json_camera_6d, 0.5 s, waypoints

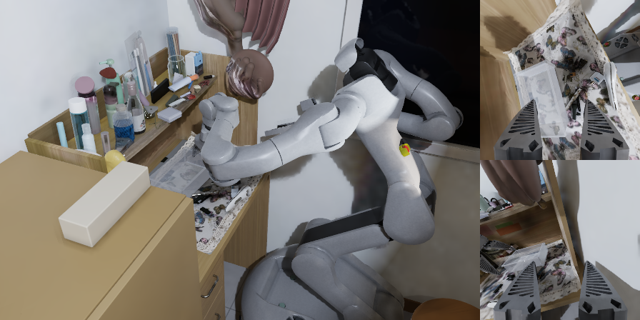R 141 -124 1804, -85 14 51, 47 -25 85, 118. L -134 22 1670, -16 60 79, 67 65 -36, 119. Camera 1090, 0 -83 -56
{"right": {"position": [0.141, -0.124, 1.804], "rotation": [-0.251, -0.957, -0.147, 0.468, -0.253, 0.847], "gripper": 0.118}, "left": {"position": [-0.134, 0.022, 1.670], "rotation": [0.725, -0.467, 0.505, 0.669, 0.653, -0.356], "gripper": 0.119}}

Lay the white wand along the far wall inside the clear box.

{"right": {"position": [0.141, -0.124, 1.804], "rotation": [-0.251, -0.957, -0.147, 0.468, -0.253, 0.847], "gripper": 0.118}, "left": {"position": [-0.134, 0.014, 1.671], "rotation": [0.919, -0.199, 0.339, 0.368, 0.738, -0.565], "gripper": 0.119}}
